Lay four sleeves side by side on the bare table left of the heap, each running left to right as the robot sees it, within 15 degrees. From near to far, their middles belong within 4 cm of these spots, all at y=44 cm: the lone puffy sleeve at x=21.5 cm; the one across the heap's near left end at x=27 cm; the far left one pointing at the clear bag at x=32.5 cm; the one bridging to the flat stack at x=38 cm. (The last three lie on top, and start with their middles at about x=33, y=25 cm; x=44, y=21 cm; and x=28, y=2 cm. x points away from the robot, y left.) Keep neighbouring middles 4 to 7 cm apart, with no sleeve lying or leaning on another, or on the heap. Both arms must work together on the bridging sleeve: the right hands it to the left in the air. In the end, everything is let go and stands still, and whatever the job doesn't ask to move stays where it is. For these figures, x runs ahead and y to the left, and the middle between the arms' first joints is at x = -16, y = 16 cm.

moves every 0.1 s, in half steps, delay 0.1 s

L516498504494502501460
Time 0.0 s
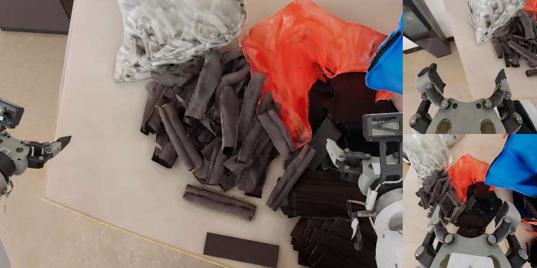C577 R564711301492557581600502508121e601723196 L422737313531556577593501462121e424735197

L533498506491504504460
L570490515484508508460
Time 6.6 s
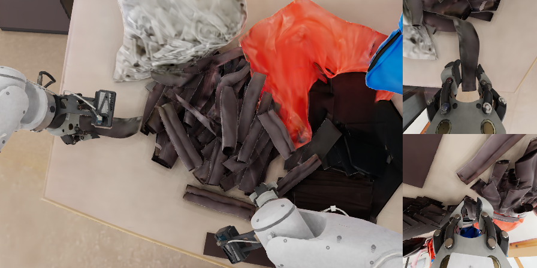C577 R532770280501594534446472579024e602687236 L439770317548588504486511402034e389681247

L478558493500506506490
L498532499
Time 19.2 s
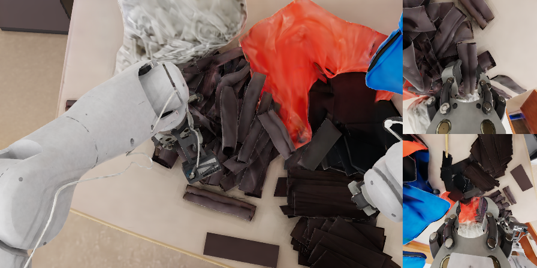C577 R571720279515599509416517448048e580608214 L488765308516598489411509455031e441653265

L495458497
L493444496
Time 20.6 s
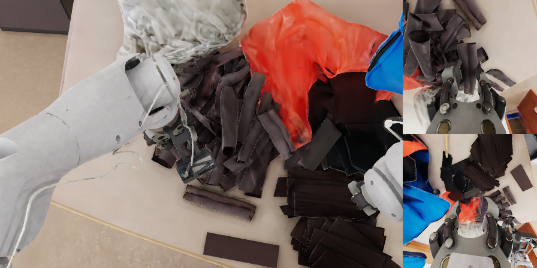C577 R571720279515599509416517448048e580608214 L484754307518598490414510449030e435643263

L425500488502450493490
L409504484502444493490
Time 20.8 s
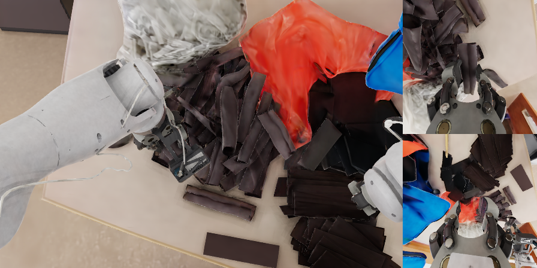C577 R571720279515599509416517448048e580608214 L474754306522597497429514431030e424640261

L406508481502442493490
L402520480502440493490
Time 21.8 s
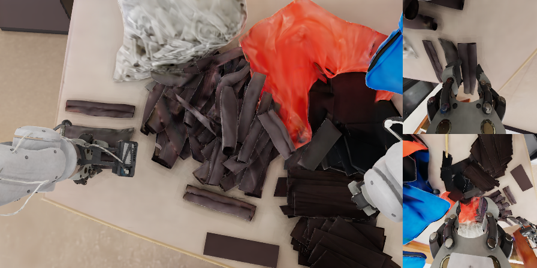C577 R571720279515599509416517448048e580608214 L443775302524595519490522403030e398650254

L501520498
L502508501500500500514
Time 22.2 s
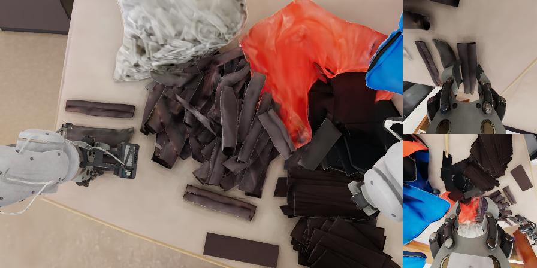C577 R571720279515599509416517448048e580608214 L443778301524595519490522403041e399652255

hold
hold
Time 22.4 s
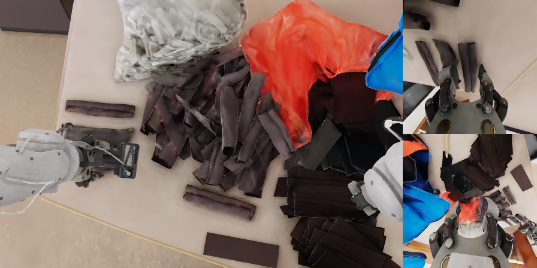C577 R571720279515599509416517448048e580608214 L443778301524595519490522403043e399652255

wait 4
L500486500
L500472498
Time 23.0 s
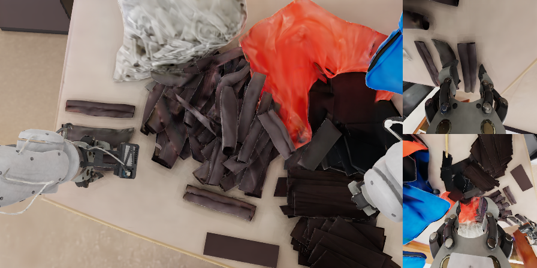C577 R571720279515599509416517448048e580608214 L444776301524595519489522403043e399651255

L502440493
L505418488500502500500
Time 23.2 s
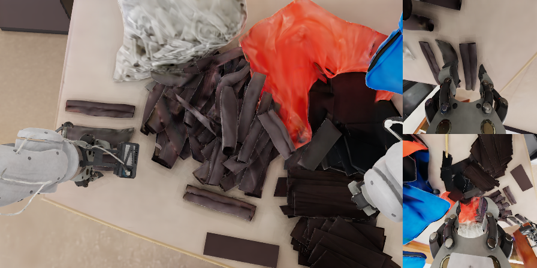C577 R571720279515599509416517448048e580608214 L444772300523596518489521403043e397648253

L534414481497506497500
L555420471495506495500e483466475
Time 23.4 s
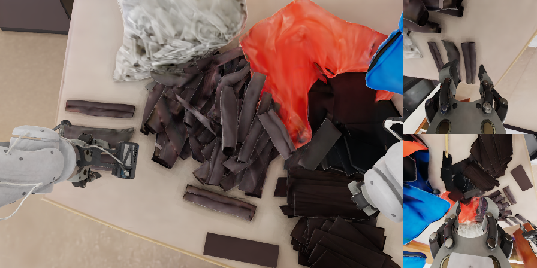C577 R571720279515599509416517448048e580608214 L446764298524596517488520403043e395643251

L586444463492510494507e501486496
L605466460492512492507
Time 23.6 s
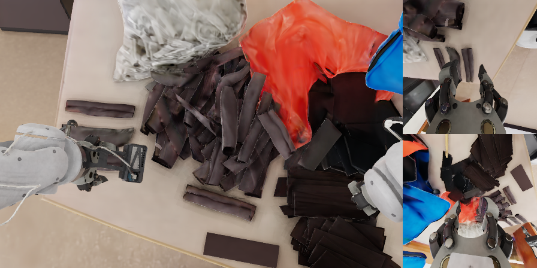C577 R571720279515599509416517448048e580608214 L454757295527595514486518403046e396641250

L614490454488514495505
L614504454486514495500
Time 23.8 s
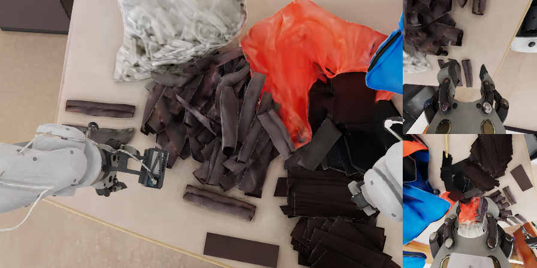C577 R571720279515599509416517448048e580608214 L466756290529595508482514403050e401641253

L614512460488514495500e554534540
L611516465488514495500e553544536
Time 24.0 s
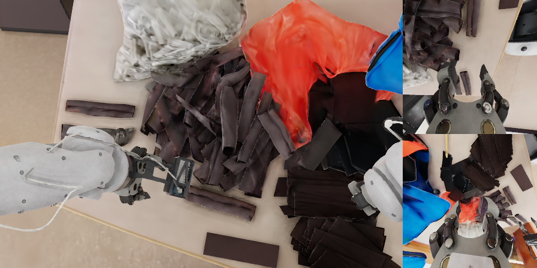C577 R571720279515599509416517448048e580608214 L481757285532595501476509403050e408645258

L611522467488512493500
L607524473488512495500
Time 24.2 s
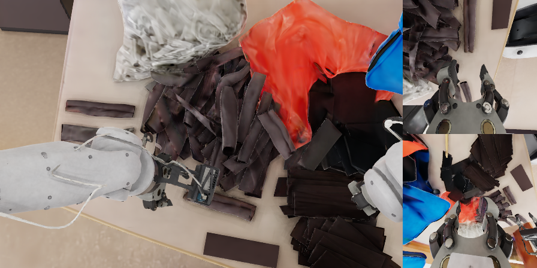C577 R571720279515599509416517448048e580608214 L489759283534594497473507404050e413648261

L595526477489512497500
L589526483491510496500e561552521
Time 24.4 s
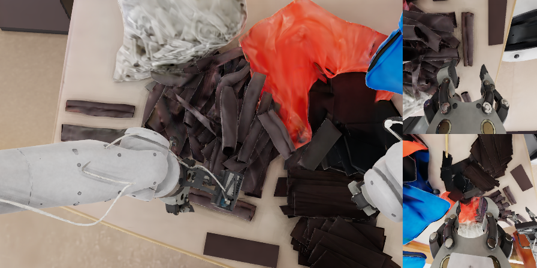C577 R571720279515599509416517448048e580608214 L500761281535593492469503405050e421652263

L563520488493506498500e540544512
L543514489493502498500
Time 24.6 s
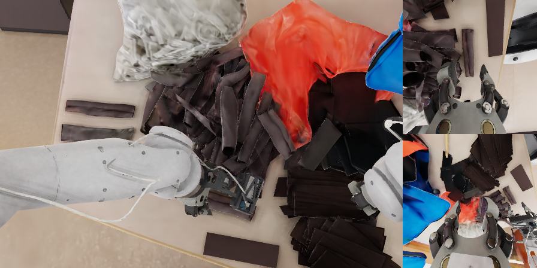C577 R571720279515599509416517448048e580608214 L507763279535593488466501406050e425656265

L517506496
L504502499
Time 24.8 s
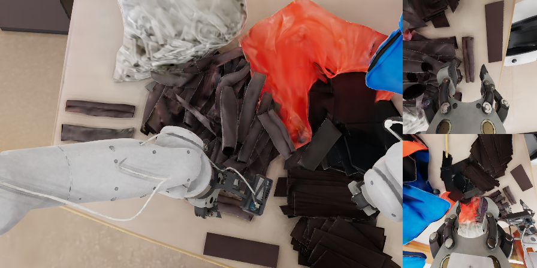C577 R571720279515599509416517448048e580608214 L509764279536592487466500406050e427658265

hold
hold
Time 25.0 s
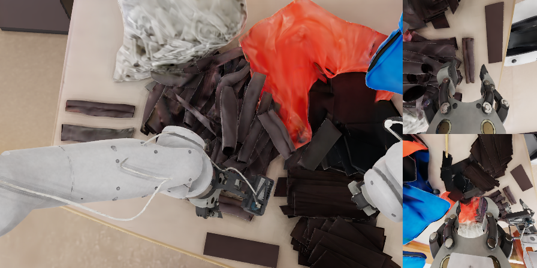C577 R571720279515599509416517448048e580608214 L509764279536592487466500406050e428658265

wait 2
L504512499
L509524496
L518546491
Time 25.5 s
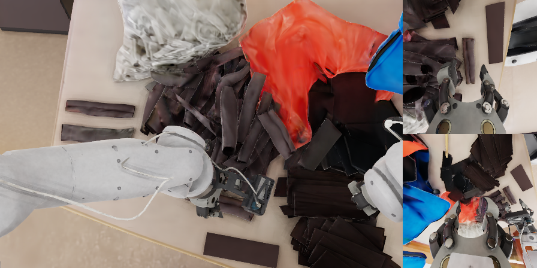C577 R571720279515599509416517448048e580608214 L511767279536592487466500406050e430661266

L522562488
L517558487
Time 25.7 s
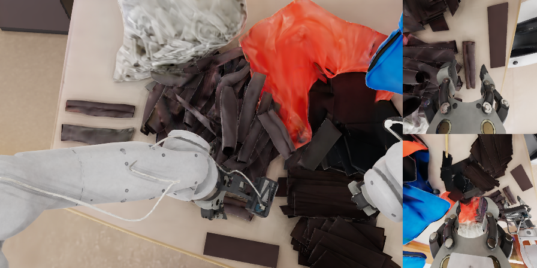C577 R571720279515599509416517448048e580608214 L513772278536592487466500406050e432664266

L514548490500500502500
L509530496
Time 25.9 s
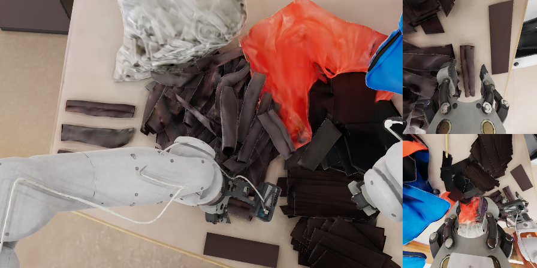C577 R571720279515599509416517448048e580608214 L515777277536593487466500406050e435668266

L503518495e502522500
L500510500500500502460e498516499
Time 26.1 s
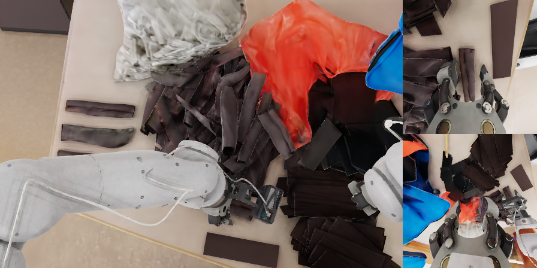C577 R571720279515599509416517448048e580608214 L515779277535593487466500406050e435669266

L500504500500498500460
L500500502500500500463
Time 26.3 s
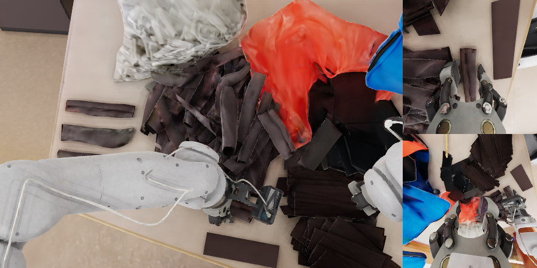C577 R571720279515599509416517448048e580608214 L515779277535593487466500406033e435670266

L498500500500500500468
L500500500500500500468
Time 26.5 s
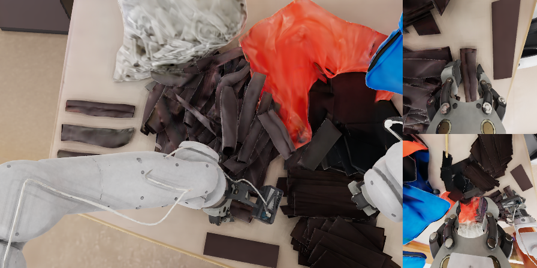C577 R571720279515599509416517448048e580608214 L515779277535593487466500406033e435670266

L500500500500500500468
L496488499
L494478500
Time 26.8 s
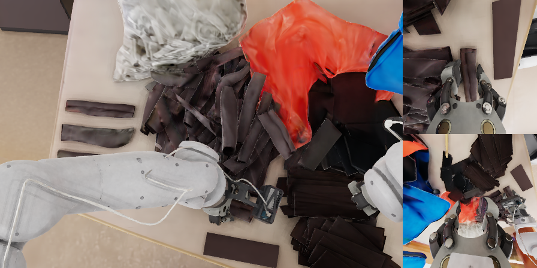C577 R571720279515599509416517448048e580608214 L515779276535593487466499406033e434670266

L488458503
L482444503
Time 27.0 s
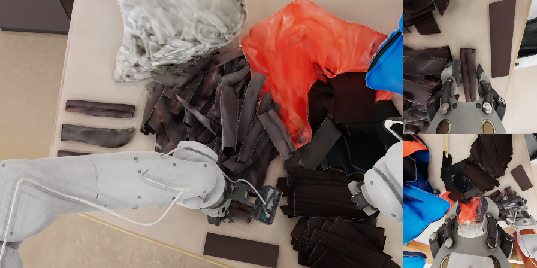C577 R571720279515599509416517448048e580608214 L514775276535593487466499406033e432667266

L484452502
L488466503
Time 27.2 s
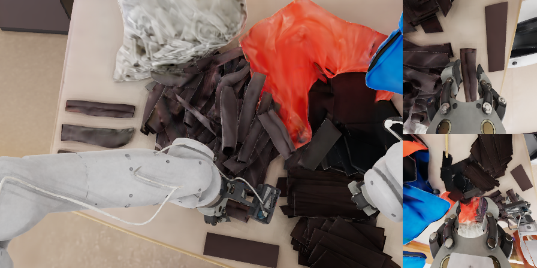C577 R571720279515599509416517448048e580608214 L512770276535593487466500406033e430664266

L494482501
L499492502
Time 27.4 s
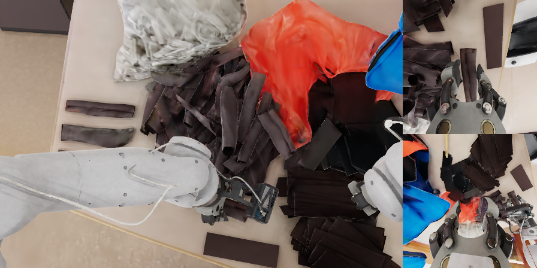C577 R571720279515599509416517448048e580608214 L511768276535593487466500406033e429662266

Le494506500
Le494506500
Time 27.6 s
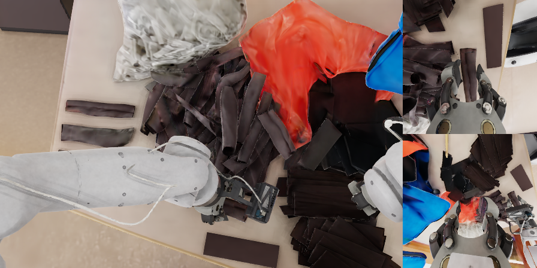C577 R571720279515599509416517448048e580608214 L511768276535593488466500406033e428662266

hold
hold
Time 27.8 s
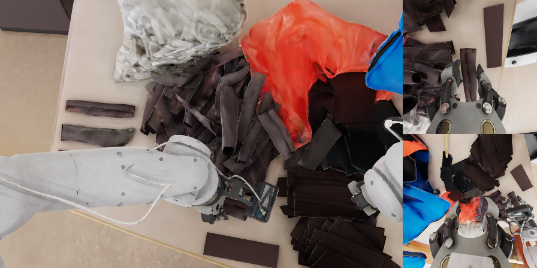C577 R571720279515599509416517448048e580608214 L511768276535593487466500406033e428663266

hold
L482498503
L464496505500498500490
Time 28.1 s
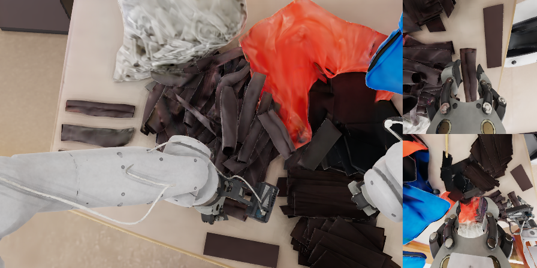C577 R571720279515599509416517448048e580608214 L510768276535593487466500406033e426662265

L426490511502492501490
L398486514502490501490
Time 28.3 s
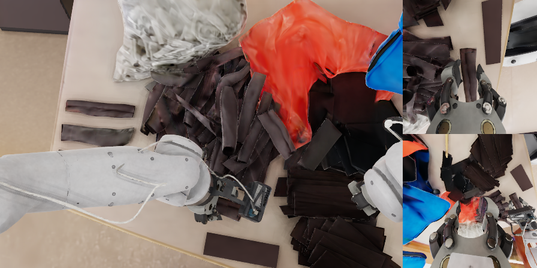C577 R571720279515599509416517448048e580608214 L504767277535593488468500405033e421661264

L382486516502490501490e393490468
L378486515502490501490e388496457
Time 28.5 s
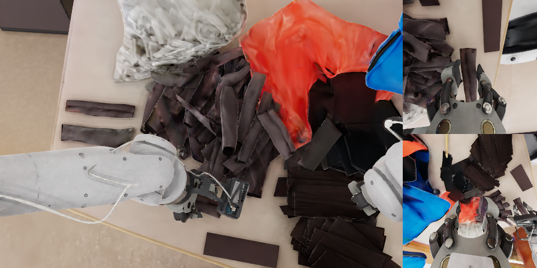C577 R571720279515599509416517448048e580608214 L488765279535593491472501404033e408659260

L380488514502488501490
L383490518502490501490
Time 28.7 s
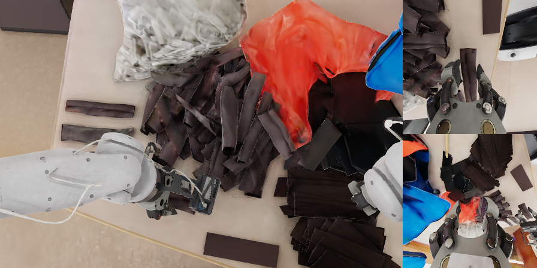C577 R571720279515599509416517448048e580608214 L479764280535593492475501403033e400658257

L386498521502490501490
L387504525502488501490e425512441
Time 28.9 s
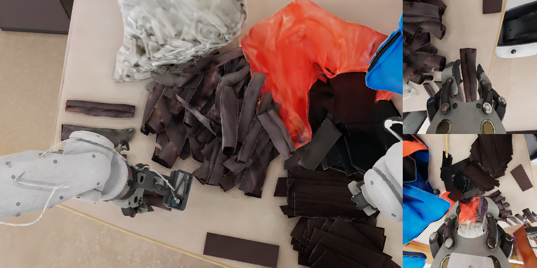C577 R571720279515599509416517448048e580608214 L467764282535593494478502403033e392658251

L392516524502490501490e437522446
L400524528502490500490
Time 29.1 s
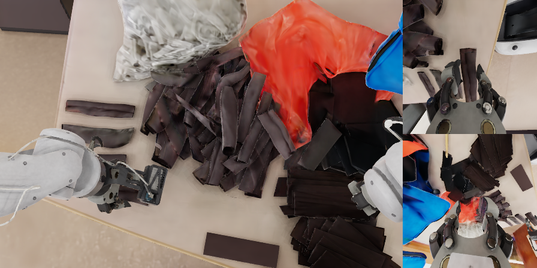C577 R571720279515599509416517448048e580608214 L456765284535594496480503402033e386659246

L427538521500492500490
L444552514500492502490
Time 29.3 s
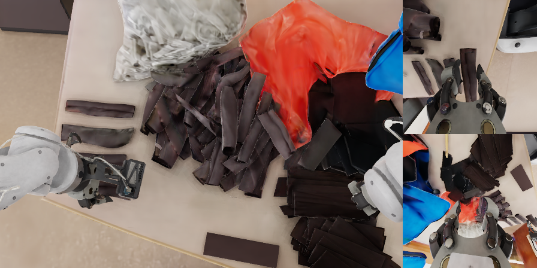C577 R571720279515599509416517448048e580608214 L448768287535594497483503402033e383661243

L472554503
L485550500
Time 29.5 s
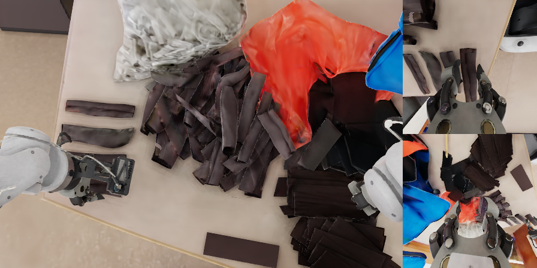C577 R571720279515599509416517448048e580608214 L445774287535594498485504401033e383663244

L498532499
L496520499
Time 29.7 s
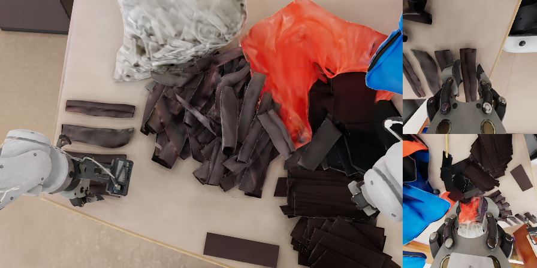C577 R571720279515599509416517448048e580608214 L445777287535594497485503401033e384665244

L496510501500500502514
L496506501500500502514
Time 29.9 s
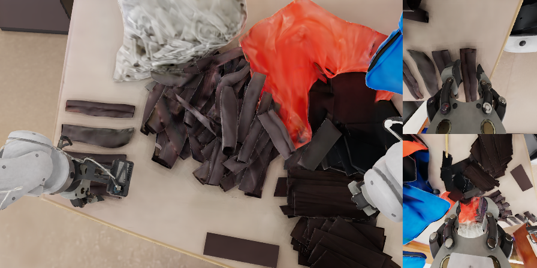C577 R571720279515599509416517448048e580608214 L445778287535594498485503401034e384665245

L498502500500500500512
hold
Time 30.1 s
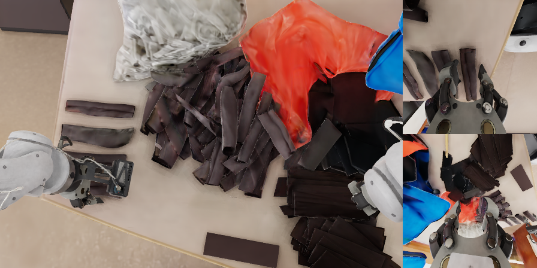C577 R571720279515599509416517448048e580608214 L445778287535594498485503401045e384665245

L496502501
L496504501
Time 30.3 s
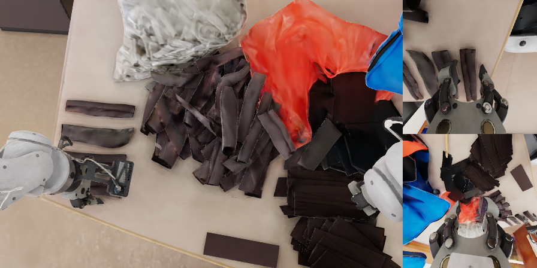C577 R571720279515599509416517448048e580608214 L445778287535594498485503401046e384665245

hold
hold
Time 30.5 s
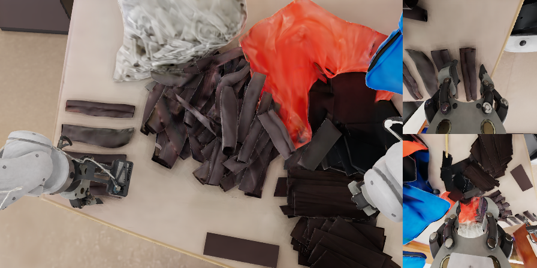C577 R571720279515599509416517448048e580608214 L445778287535594497485503401046e384666245

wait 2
L496488499
L492478500
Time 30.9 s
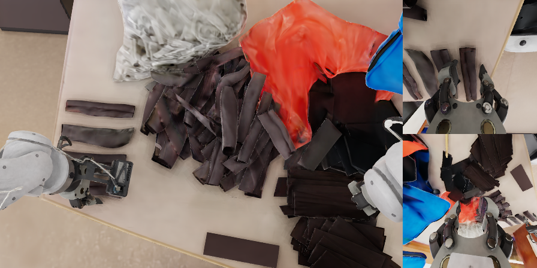C577 R571720279515599509416517448048e580608214 L444778287535594497485503401046e384665244

L479456505
L470440506
